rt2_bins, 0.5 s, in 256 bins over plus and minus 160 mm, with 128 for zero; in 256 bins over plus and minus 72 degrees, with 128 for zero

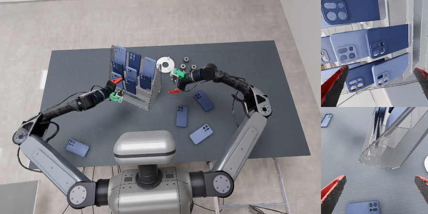R 504 -134 263, 14 71 -69, 95 -30 -12, 98. L 522 172 252, 61 -46 -65, -47 45 -76, 97. Camera 79 -44 1141, 32 -2 -95, -8 -100 -1

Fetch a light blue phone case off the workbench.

0 43 84 74 98 120 164 1 96 100 153 101 196 182 0
